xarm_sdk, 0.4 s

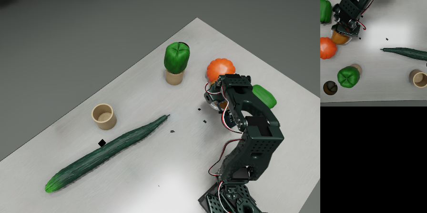R 191 -170 46, 20 -17 -97, 25 96 -11, 66. Camera 74 139 553, 34 -30 -89, -64 -77 2
arm.set_servo_cartesian([191.5, -170.4, 45.6, -173.4, 13.6, 166.7])
arm.set_gripper_position(490)

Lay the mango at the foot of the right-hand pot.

arm.set_servo_cartesian([191.3, -171.3, 46.3, -173.3, 13.8, 166.6])
arm.set_gripper_position(403)
